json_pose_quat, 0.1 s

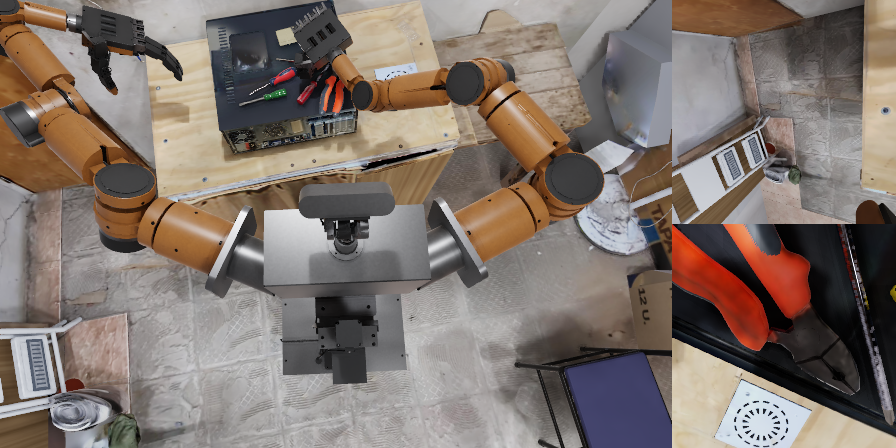R 576 70 195, 6 -1 -100, -99 13 -6, 23, tips -98 -81 142, -87 -103 147, -62 -117 142, -38 -90 42, -19 -109 35. L 473 591 260, -51 28 -81, 61 -54 -57, 151, tips -94 47 167, -182 206 117, -158 231 115, -36 90 44, -18 109 35. Camera -262 22 1280, 27 0 -96, -4 -100 -1
{"right": {"position": [0.576, 0.070, 0.195], "rotation": [0.020, -0.660, 0.750, -0.023], "gripper": 0.023, "thumb": [-0.098, -0.081, 0.142], "index": [-0.087, -0.103, 0.147], "middle": [-0.062, -0.117, 0.142], "ring": [-0.038, -0.090, 0.042], "little": [-0.019, -0.109, 0.035]}, "left": {"position": [0.473, 0.591, 0.260], "rotation": [0.249, -0.860, -0.408, 0.179], "gripper": 0.151, "thumb": [-0.094, 0.047, 0.167], "index": [-0.182, 0.206, 0.117], "middle": [-0.158, 0.231, 0.115], "ring": [-0.036, 0.090, 0.044], "little": [-0.018, 0.109, 0.035]}}

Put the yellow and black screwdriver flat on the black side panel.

{"right": {"position": [0.573, 0.070, 0.197], "rotation": [0.020, -0.660, 0.751, -0.022], "gripper": 0.039, "thumb": [-0.097, -0.077, 0.146], "index": [-0.095, -0.115, 0.152], "middle": [-0.072, -0.133, 0.148], "ring": [-0.038, -0.091, 0.041]}, "left": {"rotation": [0.249, -0.860, -0.408, 0.178], "thumb": [-0.093, 0.046, 0.167], "index": [-0.181, 0.206, 0.118], "little": [-0.019, 0.110, 0.035]}}
